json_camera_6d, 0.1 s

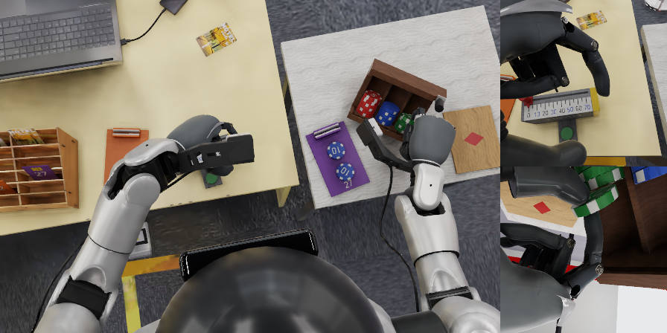R 353 -98 1213, 11 -41 91, 32 -85 -42, 6, tips 49 120 92, 41 130 117, 16 103 60, 2 115 66, -20 114 63. L -36 -24 1061, 51 46 73, -29 89 -36, 45, tips 57 -102 112, 46 -160 112, 21 -111 51, 1 -118 56, -19 -119 55. Camera 1260, 0 -16 -99
{"right": {"position": [0.353, -0.098, 1.213], "rotation": [-0.941, -0.338, -0.037, 0.321, -0.850, -0.419], "gripper": 0.006, "thumb": [0.049, 0.120, 0.092], "index": [0.041, 0.130, 0.117], "middle": [0.016, 0.103, 0.060], "ring": [0.002, 0.115, 0.066], "little": [-0.020, 0.114, 0.063]}, "left": {"position": [-0.036, -0.024, 1.061], "rotation": [0.812, 0.032, -0.583, -0.291, 0.888, -0.356], "gripper": 0.045, "thumb": [0.057, -0.102, 0.112], "index": [0.046, -0.160, 0.112], "middle": [0.021, -0.111, 0.051], "ring": [0.001, -0.118, 0.056], "little": [-0.019, -0.119, 0.055]}}

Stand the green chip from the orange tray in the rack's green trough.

{"right": {"position": [0.353, -0.103, 1.214], "rotation": [-0.943, -0.331, -0.037, 0.315, -0.852, -0.417], "gripper": 0.017, "thumb": [0.048, 0.118, 0.096], "index": [0.041, 0.130, 0.117], "middle": [0.016, 0.103, 0.060], "ring": [0.002, 0.115, 0.066], "little": [-0.020, 0.114, 0.063]}, "left": {"position": [-0.036, -0.024, 1.061], "rotation": [0.811, 0.032, -0.584, -0.291, 0.888, -0.356], "gripper": 0.049, "thumb": [0.057, -0.102, 0.112], "index": [0.046, -0.160, 0.112], "middle": [0.021, -0.111, 0.051], "ring": [0.001, -0.118, 0.056], "little": [-0.019, -0.119, 0.054]}}
